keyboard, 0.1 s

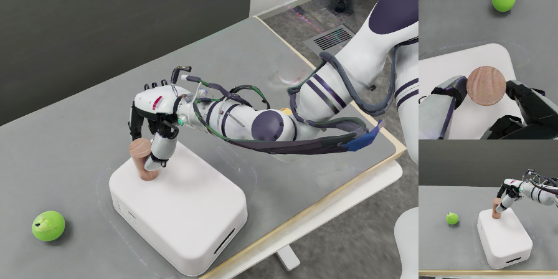R -135 586 357, -37 89 -27, -57 1 82, 43, tips 30 35 154, 28 104 159, 2 70 89, -17 70 84, -36 71 81. Camera 753, -1 84 55, 100 1 0

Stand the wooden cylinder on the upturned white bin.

> f1 z27 thumb 2 -6 0 index 1 5 1
